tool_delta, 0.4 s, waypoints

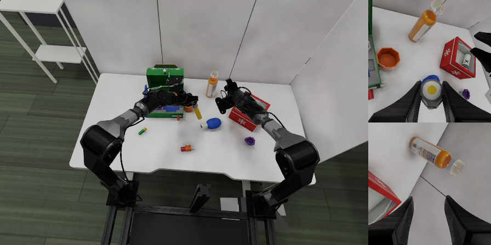R 228 745 576, -3 64 77, -46 -69 56, 43. L 49 739 514, 61 67 43, 79 -55 -26, 26. Camera 961, 2 88 48, 100 -2 0

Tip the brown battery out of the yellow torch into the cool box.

R583579466462539539501 L541440487496522420474
